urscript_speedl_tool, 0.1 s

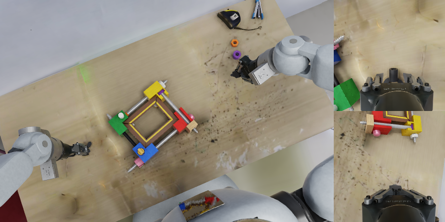R 224 1100 373, -36 92 15, -55 -34 76, 0. L -301 1202 116, 23 97 5, -95 23 -19, 50. Camera 1239, 0 98 22, 100 0 0

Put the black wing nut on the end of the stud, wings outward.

speedl(in_tool([0.000, 0.000, 0.000, 0.00, 0.00, 0.00]), a=5) # right
rq_move(255) # right
speedl(in_tool([0.000, -0.001, 0.032, 0.00, 0.00, 0.00]), a=5) # left
rq_move(130) # left
